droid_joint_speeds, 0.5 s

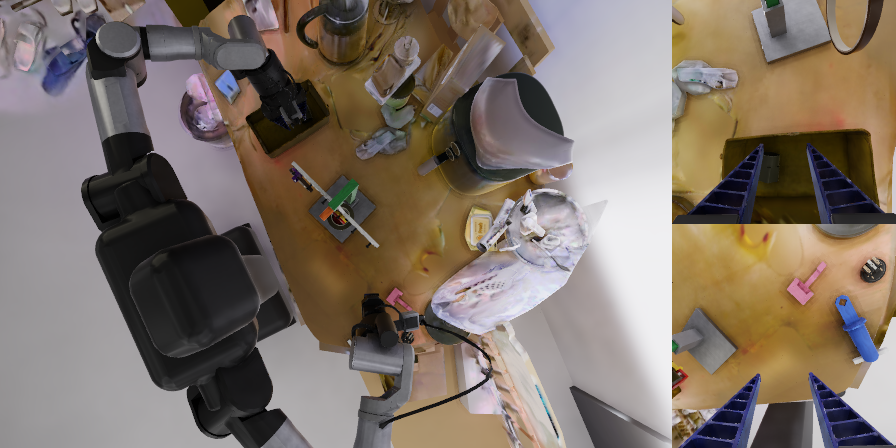R joints -53 -89 51 -128 -87 65 -13, 302 -229 179, 16 19 -97, -36 -90 -24, 54. L joints -22 84 -29 -96 -66 -59 -6, 346 303 137, 12 -54 -83, -99 -7 -9, 49. Camera 281 -58 1347, 3 5 -100, 90 -44 1

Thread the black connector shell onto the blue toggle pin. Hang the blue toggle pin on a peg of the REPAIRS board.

[0.06, 0.10, 0.15, 0.19, 0.19, 0.04, -0.52, 0.48, -0.41, -0.15, -0.29, 0.02, -0.59, -0.21, -0.41, 0.52]
